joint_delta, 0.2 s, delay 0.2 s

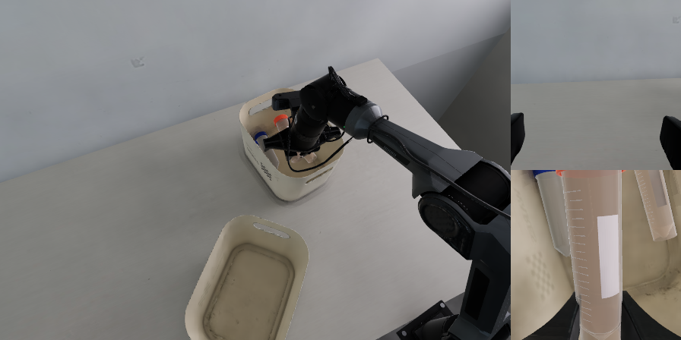R joints 7 118 -100 1 67 22, 455 -247 138, 18 1 -98, -26 -96 -6, 28. L joints -2 2 -8 0 16 7, 182 295 265, 99 -3 -10, -4 -99 -10, 99. Camera 146 29 754, 44 -25 -86, -49 -87 0

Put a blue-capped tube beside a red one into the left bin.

R672285667407499394472
